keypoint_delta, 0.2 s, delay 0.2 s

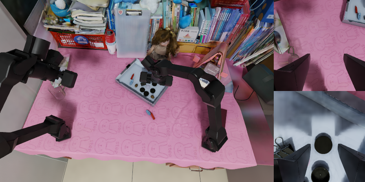R 129 795 526, 5 94 34, 99 0 -16, 42. L -300 547 389, 19 86 47, 93 0 -37, 51. Camera 830, 2 87 50, 100 -2 0

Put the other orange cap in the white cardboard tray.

R500477500513501498487501502 L500500500504500498496500502
